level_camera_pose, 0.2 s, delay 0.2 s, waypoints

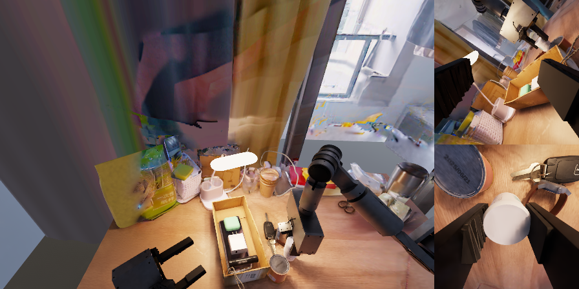R 231 602 342, 1 100 0, 7 0 100, 38. L -57 514 258, 82 -6 57, 35 83 -43, 72. Base. Camera 688, 0 57 82, 100 0 0
R558651336501600500507500600038 L486629315582494557535583457072 B500500500

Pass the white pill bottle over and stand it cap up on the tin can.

R556645335482598505510496599033 L491629317586493551530587460072 B500500501
